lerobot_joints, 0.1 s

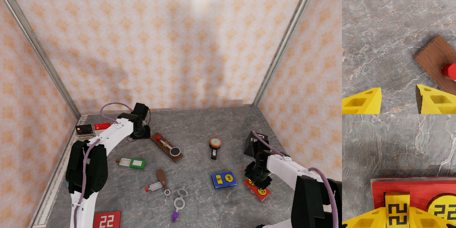R joints -13 86 45 -42 7 47, 242 -378 33, 8 -15 -99, -87 -49 1, 22. L joints -18 128 107 -45 -5 -19, 499 131 79, 40 -5 -92, -2 -100 5, 33. Camera -49 8 800, 69 -3 -72, -6 -100 -1
{"right_j1.pos": -12.8, "right_j2.pos": 85.7, "right_j3.pos": 44.7, "right_j4.pos": -42.0, "right_j5.pos": 7.2, "right_j6.pos": 47.5, "right_grip.pos": 23, "left_j1.pos": -17.6, "left_j2.pos": 128.3, "left_j3.pos": 106.8, "left_j4.pos": -45.3, "left_j5.pos": -5.1, "left_j6.pos": -18.9, "left_grip.pos": 36}

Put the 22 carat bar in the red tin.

{"right_j1.pos": -12.6, "right_j2.pos": 85.7, "right_j3.pos": 44.5, "right_j4.pos": -41.9, "right_j5.pos": 7.5, "right_j6.pos": 47.7, "right_grip.pos": 38, "left_j1.pos": -17.6, "left_j2.pos": 128.3, "left_j3.pos": 106.8, "left_j4.pos": -45.3, "left_j5.pos": -5.1, "left_j6.pos": -18.9, "left_grip.pos": 35}
